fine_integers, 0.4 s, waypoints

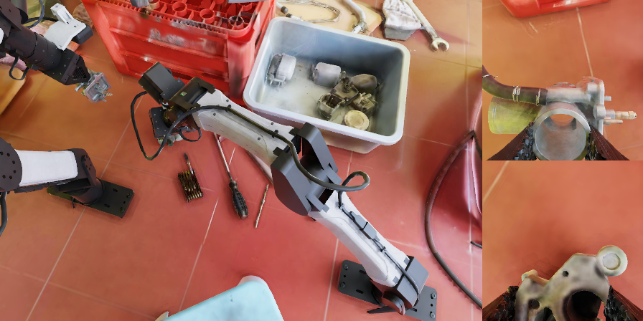R 216 239 41, 16 46 -87, 62 -74 -28, 56. L 214 424 174, 35 -9 -93, -22 -98 1, 33. Camera -113 -59 728, 39 12 -91, 31 -95 1
21647,23887,4124,-25675,-8488,-4282,5630,21355,42427,17370,30227,-3348,5608,3283

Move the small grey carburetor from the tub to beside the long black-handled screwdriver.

21899,24065,3770,-25537,-8426,-4564,1644,21355,42429,17367,30228,-3347,5606,0
